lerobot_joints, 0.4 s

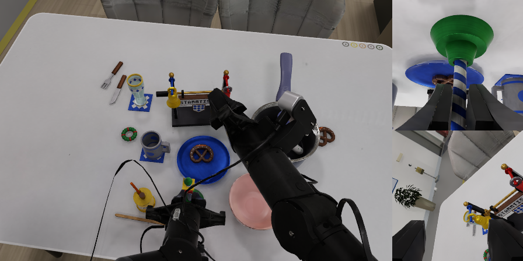R joints 33 83 -58 22 -8 38, 396 -49 293, 84 49 -24, 7 -54 -84, 50. L joints -62 109 -62 62 46 68, 301 5 70, 69 4 -72, -6 100 -1, 11. Camera 116 -37 698, 49 7 -87, 14 -99 0
{"right_j1.pos": 33.1, "right_j2.pos": 83.5, "right_j3.pos": -57.9, "right_j4.pos": 22.2, "right_j5.pos": -8.0, "right_j6.pos": 38.3, "right_grip.pos": 63, "left_j1.pos": -62.0, "left_j2.pos": 109.2, "left_j3.pos": -62.2, "left_j4.pos": 61.9, "left_j5.pos": 45.9, "left_j6.pos": 68.1, "left_grip.pos": 14}

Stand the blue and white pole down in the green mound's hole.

{"right_j1.pos": 33.1, "right_j2.pos": 83.5, "right_j3.pos": -57.9, "right_j4.pos": 22.2, "right_j5.pos": -8.0, "right_j6.pos": 38.3, "right_grip.pos": 63, "left_j1.pos": -61.5, "left_j2.pos": 108.7, "left_j3.pos": -64.6, "left_j4.pos": 55.0, "left_j5.pos": 45.6, "left_j6.pos": 75.3, "left_grip.pos": 0}
